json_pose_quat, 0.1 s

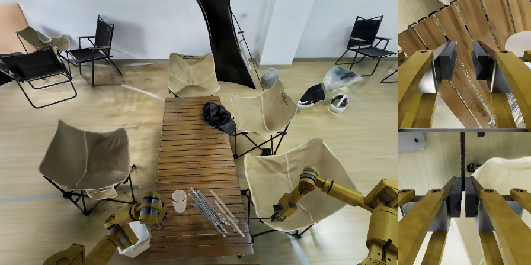R 383 -374 98, 0 11 -99, 100 -8 -1, 4. L 349 238 133, 11 0 -99, 91 -41 10, 20. Camera -76 70 1252, 70 -2 -71, -1 -100 2
{"right": {"position": [0.383, -0.374, 0.098], "rotation": [0.038, -0.734, -0.677, -0.036], "gripper": 0.004}, "left": {"position": [0.349, 0.238, 0.133], "rotation": [0.029, 0.838, 0.543, 0.047], "gripper": 0.020}}

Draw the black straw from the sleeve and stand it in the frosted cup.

{"right": {"position": [0.401, -0.361, 0.100], "rotation": [0.022, -0.715, -0.697, -0.059], "gripper": 0.000}, "left": {"rotation": [0.030, 0.838, 0.542, 0.047], "gripper": 0.022}}
